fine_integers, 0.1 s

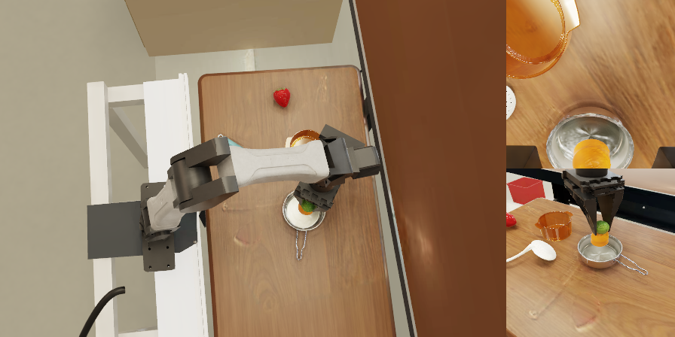R 334 12 72, -1 0 -100, 84 -54 -1, 25. Camera 200 -189 1298, 2 23 -97, 100 -8 0
33361,1161,7208,-27479,-15022,144,2506

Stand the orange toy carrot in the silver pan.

33155,698,5906,-27192,-15710,-10,1186
